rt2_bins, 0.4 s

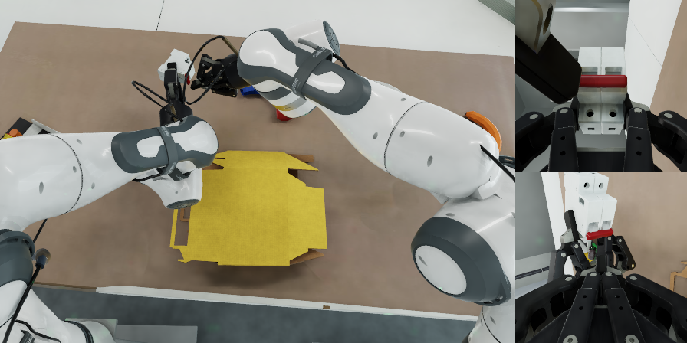R 574 173 220, 8 82 -57, -7 -57 -82, 0. L 620 236 200, 98 21 0, 0 -1 -100, 39. Camera 8 1 965, 43 2 -90, 7 -100 2

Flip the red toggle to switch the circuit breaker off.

0 128 128 128 128 128 128 255 128 128 128 128 128 128 255
